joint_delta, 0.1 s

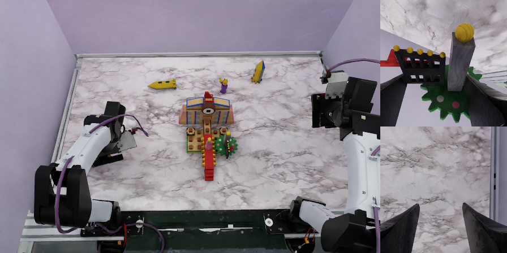R joints -14 62 65 -48 -4 -17, 280 -375 224, 70 -12 -70, 1 -99 17, 56. L joints -7 77 49 -56 -27 62, 221 387 89, 12 44 -89, -90 -33 -29, 71. Camera -166 52 944, 50 -1 -87, -1 -100 0

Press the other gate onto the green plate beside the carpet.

R500500500500500500501 L478486511583443410459
